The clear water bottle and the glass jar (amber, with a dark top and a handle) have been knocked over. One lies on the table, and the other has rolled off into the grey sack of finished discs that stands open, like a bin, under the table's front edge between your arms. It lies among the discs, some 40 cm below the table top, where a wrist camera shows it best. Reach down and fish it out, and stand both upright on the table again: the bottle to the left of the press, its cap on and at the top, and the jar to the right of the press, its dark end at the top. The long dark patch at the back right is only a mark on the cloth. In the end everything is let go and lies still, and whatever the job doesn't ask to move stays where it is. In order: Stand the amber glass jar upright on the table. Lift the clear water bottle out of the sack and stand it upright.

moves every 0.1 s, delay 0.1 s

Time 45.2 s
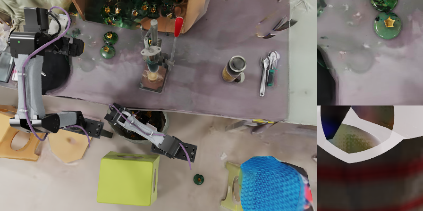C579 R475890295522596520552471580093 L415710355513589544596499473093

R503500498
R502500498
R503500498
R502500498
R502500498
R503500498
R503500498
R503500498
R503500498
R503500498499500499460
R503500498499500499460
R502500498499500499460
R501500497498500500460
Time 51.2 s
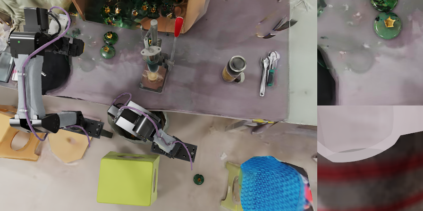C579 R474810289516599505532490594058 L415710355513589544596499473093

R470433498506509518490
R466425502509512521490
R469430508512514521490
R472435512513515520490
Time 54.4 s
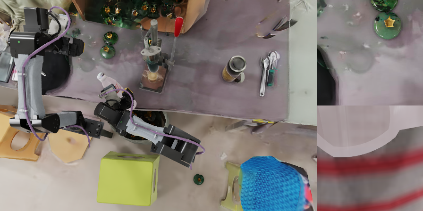C579 R457757319489559580587467537058 L415710355513589544596499473093

R486436543535522533490
R489434543535522534490
R491436534530518531490
R493436533529517531490
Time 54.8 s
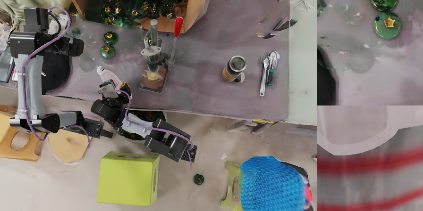C579 R454755327494543590594471520058 L415710355513589544596499473093

R492436533529516531490
R492439537530517532490
R493439539530516532490
R492437539530514533490
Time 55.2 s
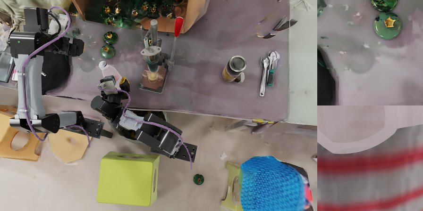C579 R454755334500532595597477508058 L415710355513589544596499473093

R491432531527511532490
R491428522525509530490
R491428515523507527490
R491433521524507528490
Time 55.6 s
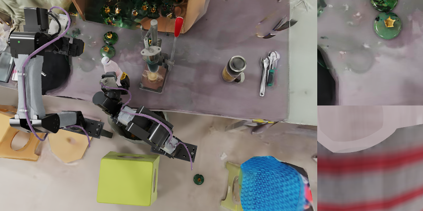C579 R454755340503524597599483501058 L415710355513589544596499473093

R491440528525507529490
R492445535527507531490
R493452533526506530490
R493455529526504530490
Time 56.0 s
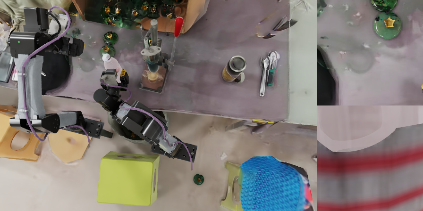C579 R453757346506518598599488496058 L415710355513589544596499473093

R491456520525502528490
R489456513523501527490
R490464508517500520490
R491471506512499514490
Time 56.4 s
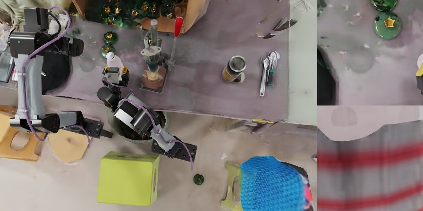C579 R453760351508511599600497492058 L415710355513589544596499473093

R491476505509498510490
R491476505508498510490
R491480504507498508490
R492483504506498507490
R492486504505498506490
R492489504504498504490
R492492503503498503490
R493495503502498502490
R493496503502498501490
R493496503502498501490
R493496503502498502490
R493496503502498502490
R493496503502498502490
R493496503502498502490
R493496503502498502490
R493496502502498502490
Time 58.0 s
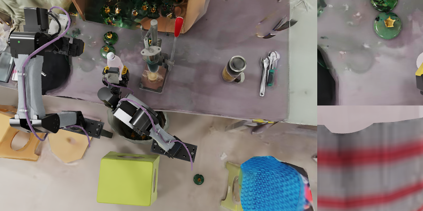C579 R453760351508510599600498492058 L415710355513589544596499473093

R494496502502498502490
R495496501501498502490
R495496501501498502490
R495496501501498502490
R495496501501498502490
R495496501501498502490
R495496501501498502490
R495496501501498502490
R495496501501498502490
R495496501501498502490
R495496501501498502490
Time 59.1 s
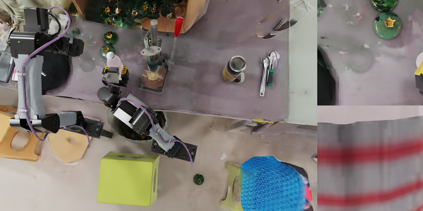C579 R453760351508510599600497492058 L415710355513589544596499473093

R496497501501498502490
R496497501501498502490
R497497500
R498497500
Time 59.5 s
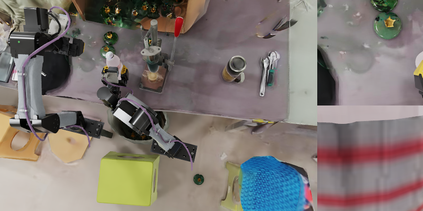C579 R452760352507510599600497493058 L415710355513589544596499473093

R498497500
R498497500
R498497500
R498497500
R498497500
R498497500
R498497500
R499497500
R499497500
R501497500
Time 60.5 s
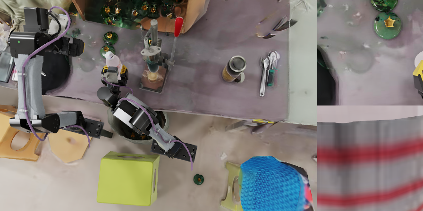C579 R452760352506510599600497494058 L415710355513589544596499473093

R501497500
R502497500
R501497500502501501536
R501497500502501501536
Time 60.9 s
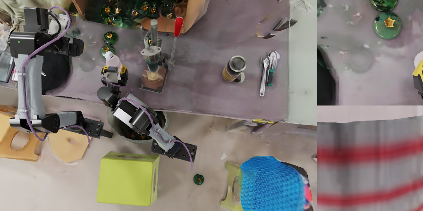C579 R452760352506510599600497495060 L415710355513589544596499473093

R502497500502501501530
R506496499501503501500
R507496499501504501500
R508496499501505500500
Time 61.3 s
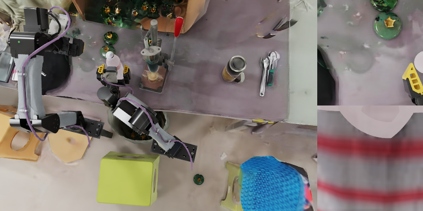C579 R450760352502510599600498498093 L415710355513589544596499473093

R509496499502506500500
R509496499502506500500
R509496499501506500500
R509496499501505500500
R510496499501505500500
R510496499501505500500
R510496499501506500500
R510496499501506500500
R510496499501506500500
R510496499501506500500
R510496499501505500500
R510496499501505500500
R510496499501505500500
R510496498501506500500
R510494485501506500500
R509492471501506500500
R510487459501507499500
R511479453502508500500
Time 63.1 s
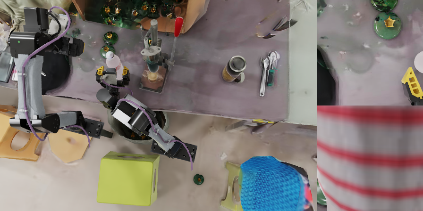C579 R448761348500511599600498500093 L415710355513589544596499473093

R515473457503509501500
R519479470502510500500
R520476465500510497500
R518470456499508496500
